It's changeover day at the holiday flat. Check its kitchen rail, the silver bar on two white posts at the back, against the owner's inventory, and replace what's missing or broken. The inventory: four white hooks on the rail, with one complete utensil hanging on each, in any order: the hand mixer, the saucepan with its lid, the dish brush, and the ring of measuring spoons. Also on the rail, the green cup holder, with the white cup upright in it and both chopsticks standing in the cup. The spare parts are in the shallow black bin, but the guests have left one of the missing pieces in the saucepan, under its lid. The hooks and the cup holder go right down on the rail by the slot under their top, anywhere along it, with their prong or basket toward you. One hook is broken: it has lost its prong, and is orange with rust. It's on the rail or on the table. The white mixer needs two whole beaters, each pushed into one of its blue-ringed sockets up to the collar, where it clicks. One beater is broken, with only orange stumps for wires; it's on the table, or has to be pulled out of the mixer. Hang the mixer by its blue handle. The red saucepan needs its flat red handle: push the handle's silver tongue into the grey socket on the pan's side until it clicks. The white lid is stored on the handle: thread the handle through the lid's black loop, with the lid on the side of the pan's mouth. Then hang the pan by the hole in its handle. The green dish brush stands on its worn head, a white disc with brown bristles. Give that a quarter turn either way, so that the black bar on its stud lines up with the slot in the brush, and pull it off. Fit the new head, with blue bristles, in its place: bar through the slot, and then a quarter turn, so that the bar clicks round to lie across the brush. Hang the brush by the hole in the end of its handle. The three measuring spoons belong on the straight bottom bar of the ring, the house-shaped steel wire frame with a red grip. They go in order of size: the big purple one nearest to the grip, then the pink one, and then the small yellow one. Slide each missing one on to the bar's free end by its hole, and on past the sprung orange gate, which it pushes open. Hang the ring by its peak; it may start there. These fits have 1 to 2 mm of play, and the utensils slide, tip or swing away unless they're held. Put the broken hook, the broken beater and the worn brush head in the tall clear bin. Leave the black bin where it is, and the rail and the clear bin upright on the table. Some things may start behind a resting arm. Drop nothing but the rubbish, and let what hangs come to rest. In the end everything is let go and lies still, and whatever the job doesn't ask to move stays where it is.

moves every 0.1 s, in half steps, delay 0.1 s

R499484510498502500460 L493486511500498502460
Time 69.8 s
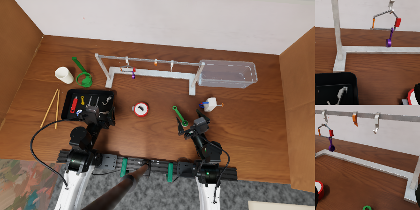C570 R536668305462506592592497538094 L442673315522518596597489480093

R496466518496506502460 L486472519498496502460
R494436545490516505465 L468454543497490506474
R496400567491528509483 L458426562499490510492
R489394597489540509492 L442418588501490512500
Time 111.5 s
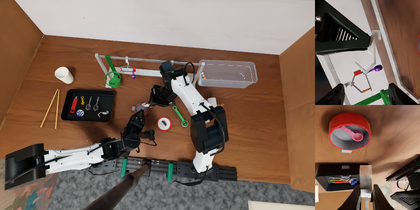C570 R492685318442580484520495402010 L483681308530531590464591481042

R565498548587462480491 L462474520468488485500
R581488551604452468491 L440478522452482480500
R589480552611448458491 L428484523442478477500
R597472551609450444491 L422498523432476476500
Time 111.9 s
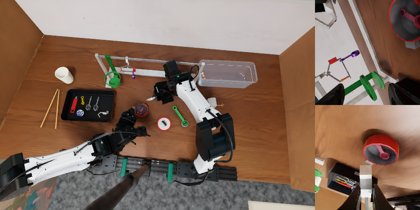C570 R500684329448584516539540417010 L467684310513554583463580453042

R605470551606454434491 L424510521426478479500
R609458546603458424491 L425518517424484481500
R612450540601464418491 L427518515426488481500
R619438529596472409491 L419520516424490483500
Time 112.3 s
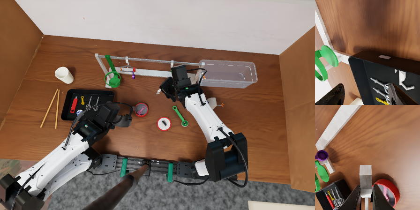C570 R513678340463575554568562461010 L445690312496585552483551416042

R624432521589480401491 L413520518422492483500
R629424506583492394491 L418522524430494484500
R634422494576502390491 L422526527438494486500
R624434497561512402491 L454532524465502487500
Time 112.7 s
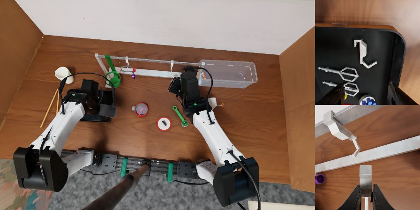C570 R529663346484549585593537496010 L427696311495600505499505400042

R615448505546518413491 L480536526487506489500
R582482522525516439491 L500518518501508490500
R555506533506512461491 L503508512501506492500
R532520523498508478491 L504502504499504492500
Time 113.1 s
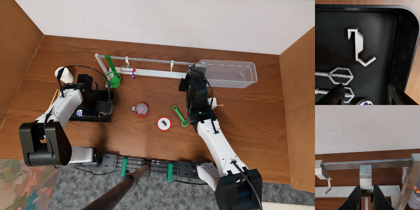C570 R541655350502532595600506496010 L424700314496600499498499400042

R521508512499506488491 L504502504499504492500
R516480504507506493491 L504502504499504492500
R516476503508506495491 L504502504499502492500
R516478503508506497491 L504502504499502494500
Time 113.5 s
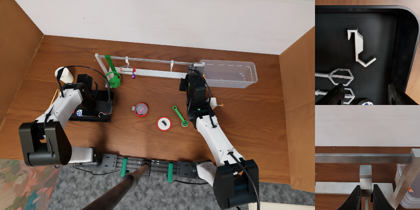C570 R542659352503535593600502496010 L424701313498600499497499400042

R516478501508506497491 L503500506
R512482501506506497491 L503498506
R508484499504504500491 L501496506
R506486499 L499496506
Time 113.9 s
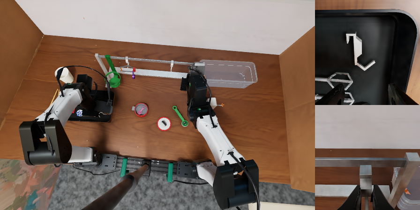C570 R544658352506534594600500494010 L425701313500600498496498400042

R502490498 L499496506
R500492498 L499496506
R500494498 L499496506
L498496504
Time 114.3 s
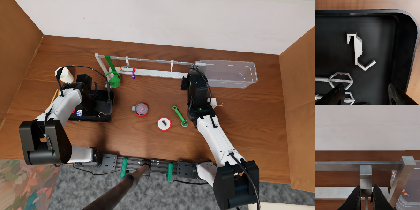C570 R544656352506533594600500493010 L425701314500600498496498400042

hold
hold
hold
R503500514 L496520498502500500500
R507500528502500500491 L494540499502502500500
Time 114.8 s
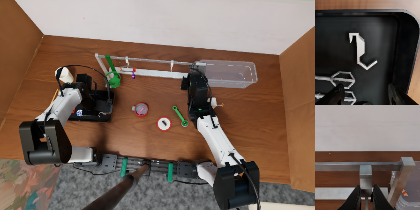C570 R545656352506532594600501493010 L424701315499600501496501400042

R505504536 L495562488
R502522538498500500491 L499578470490504499500
R499530532 L501570468490502499500
R496530526494498499491 L501556468490502499500
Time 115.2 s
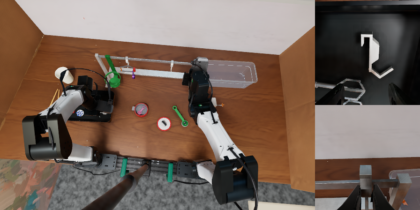C570 R546654357508529595600501491010 L423710317499600504496504400042

R497548512490496499491 L501544470492502499500
R498566500488496499491 L503540472492502499500
R498570496488496499491 L503530472492502499500
R497578494488496497491 L503522472490500499500
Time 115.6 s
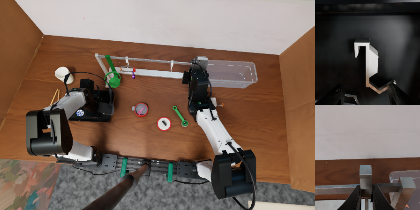C570 R547655359509528596600502490010 L423714317499600504495504400042

R496566500490496499491 L504516474492500499500
R495552507494496499491 L504516476492500499500
R495548507494496499491 L504514476492500499500
R494548503492496499491 L504514476492500499500
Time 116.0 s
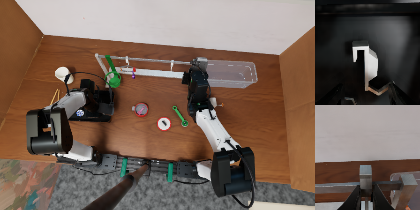C570 R547656360509525596600502490010 L423714317499600503495503400042

R494548499490496497491 L504514476494500499500
R494550499488496497491 L504514476494500499500
R494550499488496497491 L504514476494500499500
R494548499488496499491 L504514476492500499500
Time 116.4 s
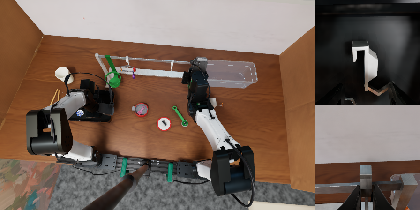C570 R547656360509525596600502490010 L423714317499600504495504400042

R494546497490496499491 L504514476492500499500
R496534496492496499491 L504514476492500499500
R496514496 L504514476492500499500
R498508496 L504514476492500499500
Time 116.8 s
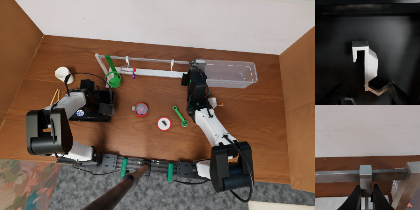C570 R546661360508528596600501491010 L423714317499600504495504400042

R498508496 L504514476492500499500
R498506496 L504514476492500499500
R498506496 L504514476492500499500
R498506496 L504514476492500499500
R498506496 L504514476492500499500
R498506496 L504514476492500499500
R498506496 L504514476492500499500
R498506496 L504514476492500499500
R500506496 L504514476492500499500
R500506498 L504514476492500499500
R500506498 L504514476492500499500
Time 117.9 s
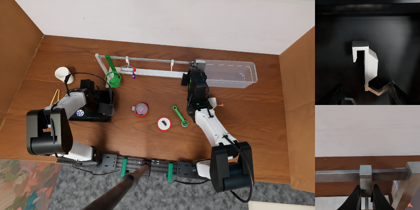C570 R546661360507528596600501492010 L423714317499600504495504400042

R502506498 L504514476492500499500
R502504498 L504514476492500499500
R502504498 L504514476492500499500
R502504500 L504514476492500499500
L504514476492500499500
L504514476492500499500
R500502500500502500516 L504514476492500499460
R500502500500502500516 L504514476492500499460
R502502500500502500512 L503514488496500498482
